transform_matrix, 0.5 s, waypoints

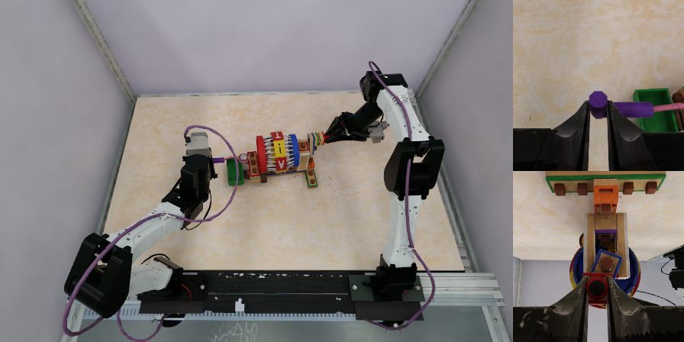R 422 -170 155, -6 48 -87, -99 -12 0, 17. L 356 219 151, 95 7 -29, 7 -100 -1, 16. Camera -157 25 959, 50 4 -87, 1 -100 -4
right matrix: 0.103 -0.993 -0.061 0.422 -0.868 -0.119 0.482 -0.170 -0.486 0.003 -0.874 0.155; gripper: 0.017
left matrix: 0.294 0.074 0.953 0.356 0.011 -0.997 0.074 0.219 0.956 -0.011 -0.294 0.151; gripper: 0.016

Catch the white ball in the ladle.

right matrix: 0.118 -0.993 -0.030 0.446 -0.858 -0.116 0.499 -0.168 -0.499 -0.033 -0.866 0.112; gripper: 0.004
left matrix: 0.262 -0.084 0.961 0.366 -0.018 -0.996 -0.082 0.263 0.965 0.005 -0.263 0.130; gripper: 0.001
